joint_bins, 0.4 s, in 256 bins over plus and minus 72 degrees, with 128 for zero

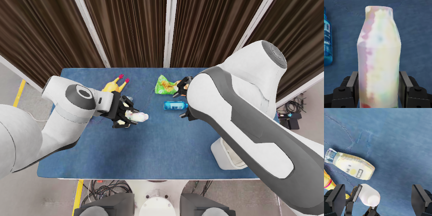R joints 23 -21 -11 -146 29 130 18, 420 -85 298, 5 45 -89, -93 -31 -21, 62. L joints -17 0 13 -146 -61 128 99, 419 91 167, -3 -69 -72, -98 16 -11, 35. Camera 182 -20 854, 38 0 -93, 1 -100 1

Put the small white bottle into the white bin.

129 129 128 129 131 128 127 187 126 130 125 130 112 125 124 0
